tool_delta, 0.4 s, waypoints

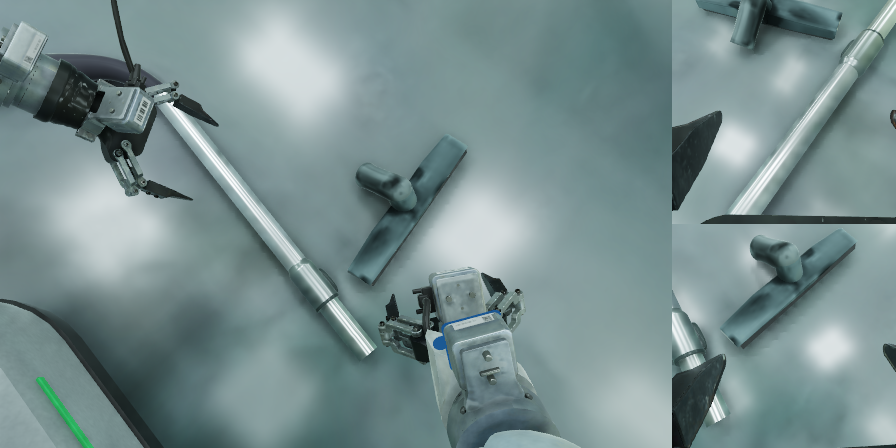R 118 585 98, -1 79 61, 97 -15 21, 101. L -163 603 257, 74 65 -17, -25 4 -97, 101. Camera 768, 0 96 28, 100 0 0

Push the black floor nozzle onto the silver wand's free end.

R574492622530483459500 L505544602462496530500
